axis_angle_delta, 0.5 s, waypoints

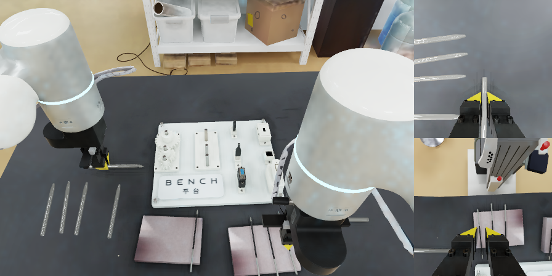R 386 -130 69, -1 0 -100, 1 100 0, 13. L 598 274 26, 0 0 -100, 100 0 0, 8. Camera 182 24 592, 66 0 -75, -1 -100 -1

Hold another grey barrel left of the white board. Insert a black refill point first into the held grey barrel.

right position: -0.6 -0.6 -1.5; rotation: -0.03 -0.11 0.99 6.1; gripper: 1.4
left position: -0.1 0.0 -1.0; rotation: 0.27 0.85 0.45 0.2; gripper: 0.0
